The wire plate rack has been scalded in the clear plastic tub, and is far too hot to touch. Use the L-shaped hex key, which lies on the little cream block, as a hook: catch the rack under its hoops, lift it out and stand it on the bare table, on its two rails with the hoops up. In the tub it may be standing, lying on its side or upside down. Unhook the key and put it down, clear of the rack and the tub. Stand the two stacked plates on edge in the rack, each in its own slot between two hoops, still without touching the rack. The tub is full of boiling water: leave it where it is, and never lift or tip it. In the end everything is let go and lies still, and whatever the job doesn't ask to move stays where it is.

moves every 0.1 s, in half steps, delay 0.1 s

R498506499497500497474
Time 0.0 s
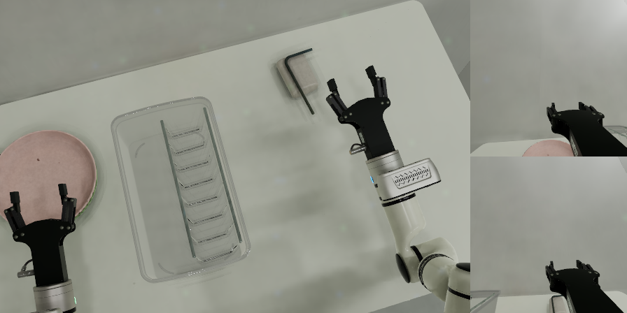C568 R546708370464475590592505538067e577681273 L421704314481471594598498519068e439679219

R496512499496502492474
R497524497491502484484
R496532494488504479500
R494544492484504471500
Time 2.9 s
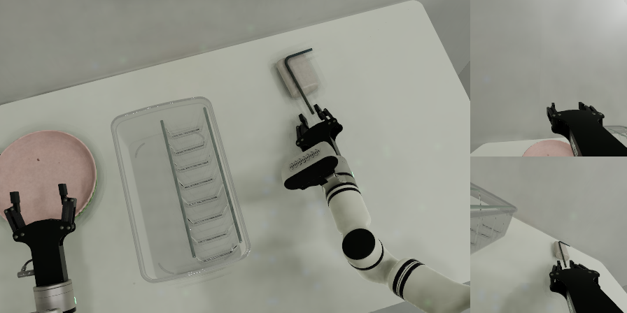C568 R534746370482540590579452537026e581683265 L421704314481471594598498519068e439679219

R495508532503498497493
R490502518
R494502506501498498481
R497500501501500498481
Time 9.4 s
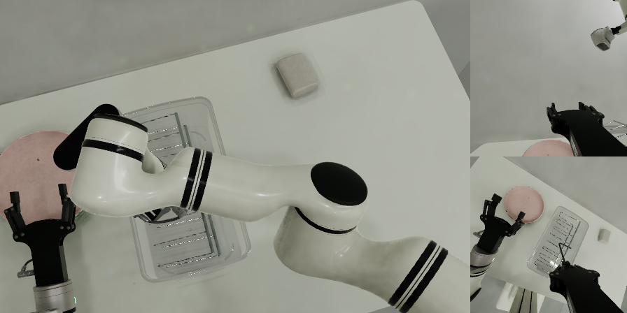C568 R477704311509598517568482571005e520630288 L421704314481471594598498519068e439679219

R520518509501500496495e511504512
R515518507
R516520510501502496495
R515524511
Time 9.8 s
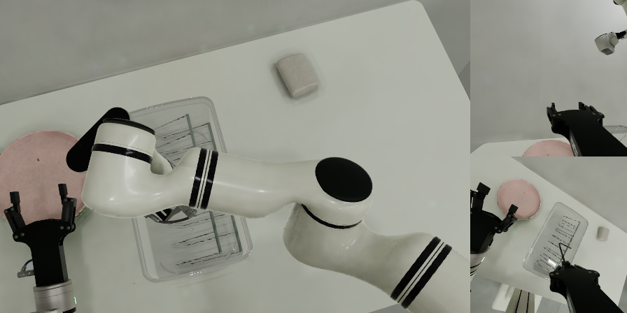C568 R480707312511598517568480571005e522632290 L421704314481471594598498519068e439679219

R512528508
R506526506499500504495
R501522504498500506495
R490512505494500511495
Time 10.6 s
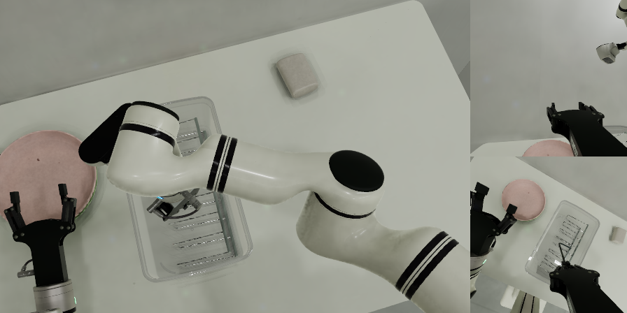C568 R477714313502600508568493573005e526635293 L421704314481471594598498519068e439679219

R477468501492500512495
R492460493496500507495
R506454489
R517464474
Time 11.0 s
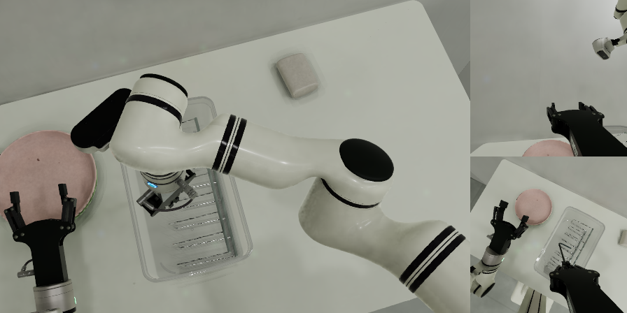C568 R473707311495600503567502574005e528632296 L421704314481471594598498519068e439679219

R525476464499500502495
R525488468
R520494479
R510498491
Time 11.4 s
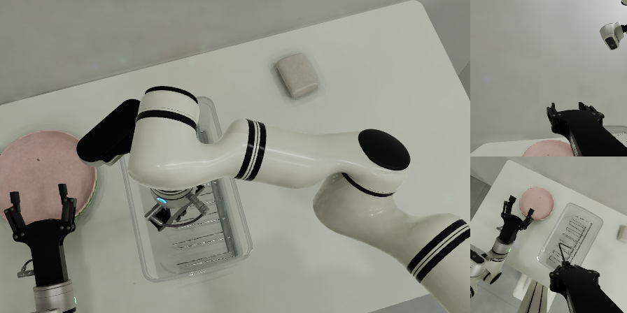C568 R477702305494600502567503574005e532634299 L421704314481471594598498519068e439679219

R504500499
hold
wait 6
R502506501
R504514499501502498495
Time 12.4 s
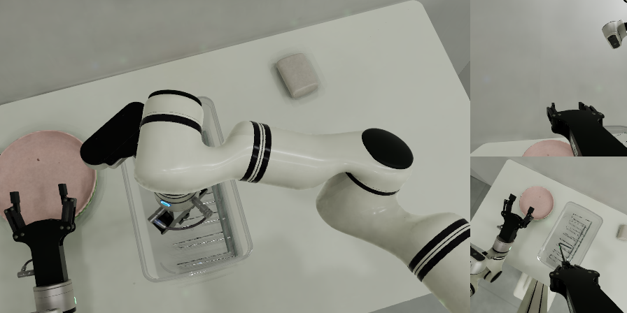C568 R478702304494600502567503574005e533635299 L421704314481471594598498519068e439679219

R508526501
R509536497503500497495
R513542498503498497495
R511544498503494497495
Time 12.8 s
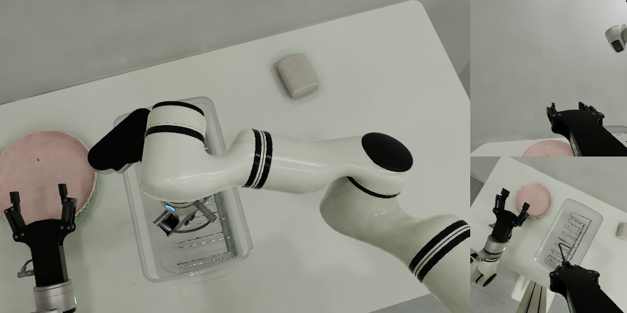C568 R480708305495600504568500573005e534638299 L421704314481471594598498519068e439679219

R516544508508478494495
R517540512511464493495
R518530517510458495495
R517524518510452495495
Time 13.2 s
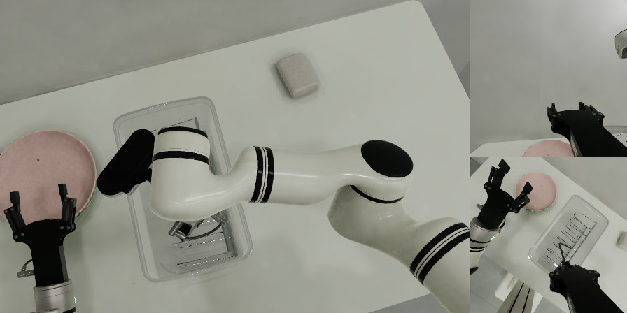C568 R483716306498600509552493585005e536642299 L421704314481471594598498519068e439679219

R514514522510450495495
R512506521509448497495e523490518
R509502522509448497495e525488519
R509500524508448496495
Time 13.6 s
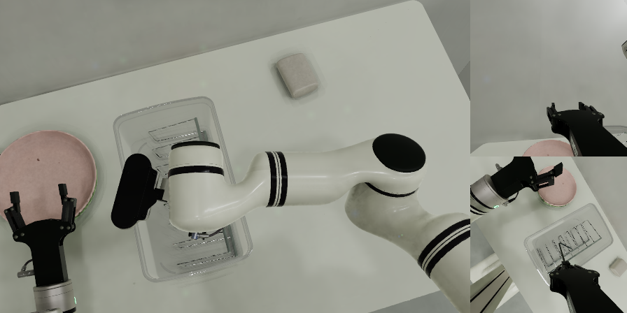C568 R486719310497599515515485598005e541643302 L421704314481471594598498519068e439679219

R507500523508448496495
R507500523508450496495
R503500522508450496495
R501500523508448496495
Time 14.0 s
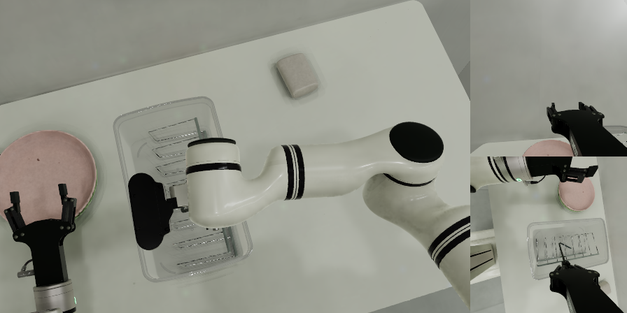C568 R487719315493598519476480595005e545641305 L421704314481471594598498519068e439679219

R499500521508448496495
R497500522508450496495
R496494518508460496495
R497488516505470497495
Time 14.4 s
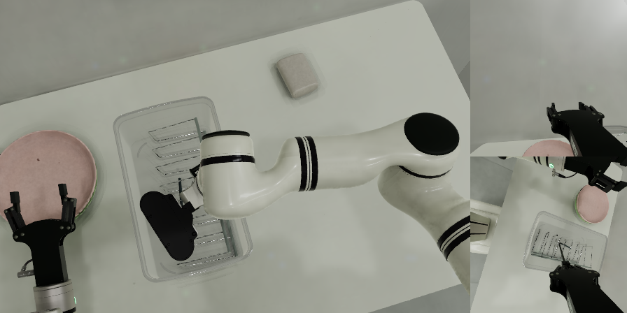C568 R487719319489597521441476577005e549639307 L421704314481471594598498519068e439679219

R496480511503482499495
R497472509502492501495
R498468506
R499468504
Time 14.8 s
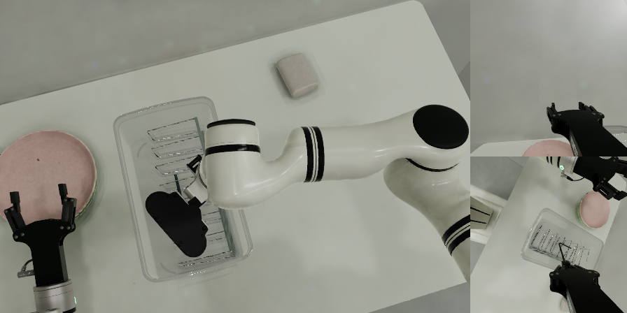C568 R487715321487597522432476569005e550636308 L421704314481471594598498519068e439679219

R501468504
R503468503
R505466504
R507466504
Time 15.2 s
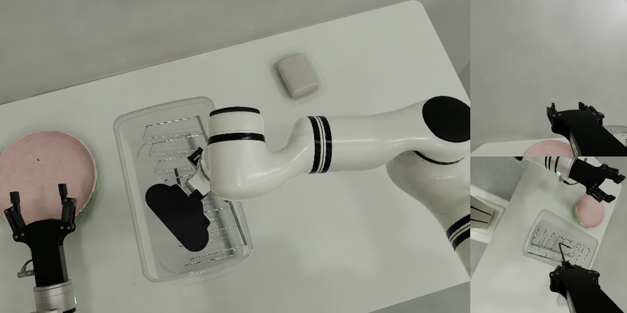C568 R488709322487597522432475569005e551633309 L421704314481471594598498519068e439679219

R507464504
R505462504e501488503
R504454501e499484502
R502450501
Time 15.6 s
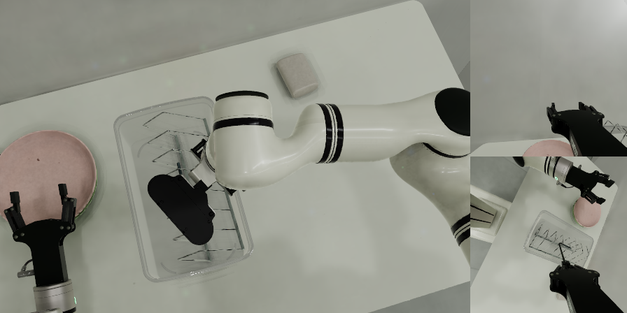C568 R489702322487597521432476569005e551630310 L421704314481471594598498519068e439679219

R499438502
R499430502
R499422502
R499416502
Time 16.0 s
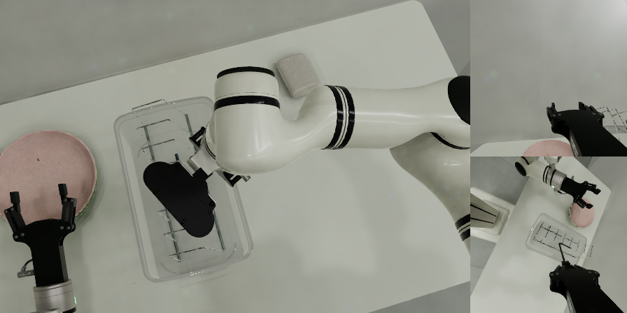C568 R490689322487597521432476569005e551623310 L421704314481471594598498519068e439679219

R497418503
R497422503
R497444501
R496460501
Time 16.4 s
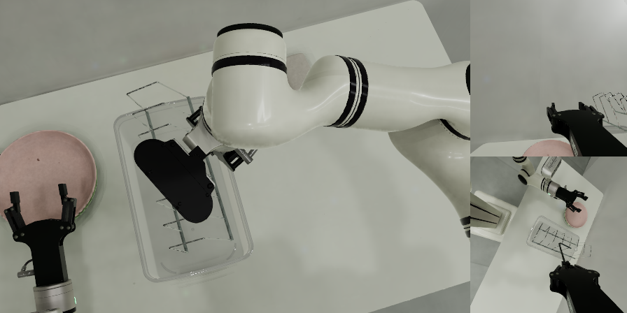C568 R490674322487597522432476569005e549614309 L421704314481471594598498519068e439679219

R498480499
R498492499
hold
hold
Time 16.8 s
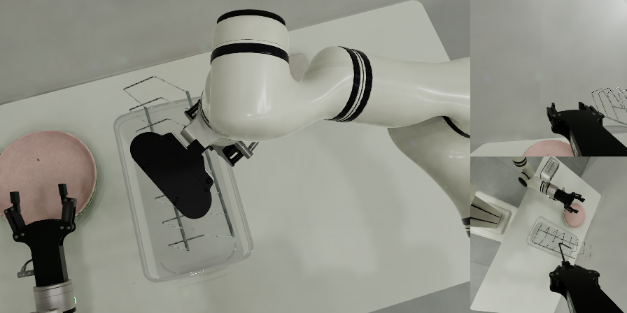C568 R490671322487597522432475569005e548611308 L421704314481471594598498519068e439679219

hold
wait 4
R506498502500504500495
R514498503498508499495
R532498505498518499495
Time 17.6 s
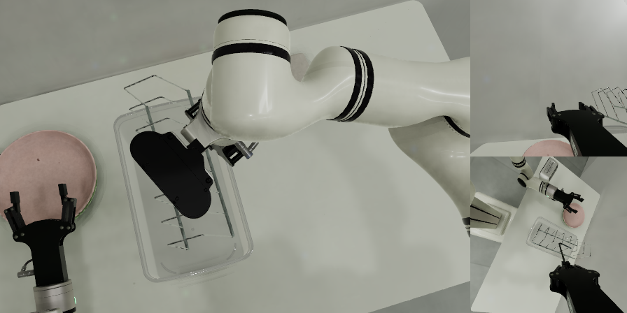C568 R490670322487597522433475570005e549611308 L421704314481471594598498519068e439679219

R544500506498526499495
R558498509498534499495
R566498510497540501495
R573498510498542499495e550486508
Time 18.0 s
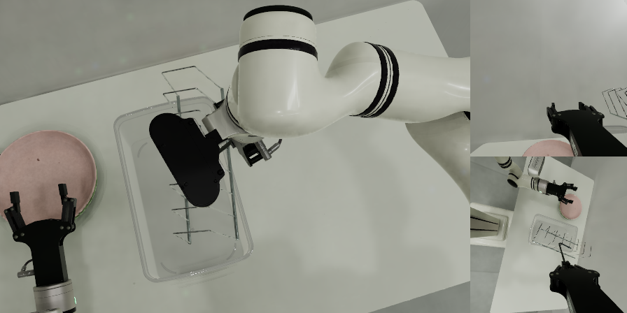C568 R500670323491597522450476584005e554611310 L421704314481471594598498519068e439679219

R575500510498546499495e551480507
R572500512498546499495
R573502514498546499495
R574506512498548499495
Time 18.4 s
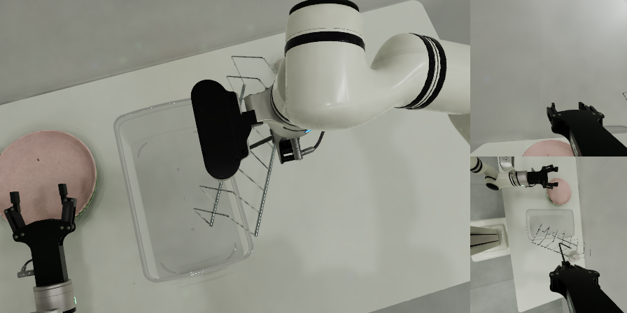C568 R514670325498597522481478596005e563609311 L421704314481471594598498519068e439679219

R571506514498550499495e551484498
R570508513496548499495e550480496
R567504514497548501495
R559516514498544499495
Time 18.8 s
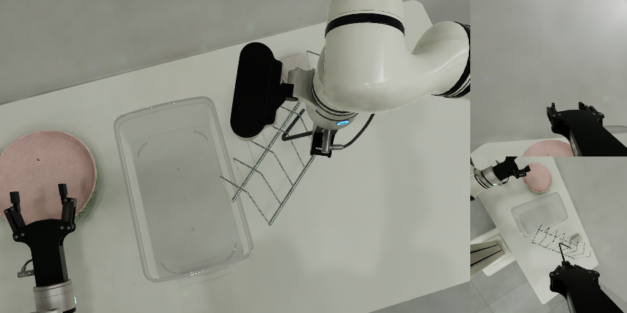C568 R528672327506598519517480597005e572607311 L421704314481471594598498519068e439679219

R554526514498538499495
R543542510498530499495e534508499
R535554510498524499495e530514499
R521566505498516499495
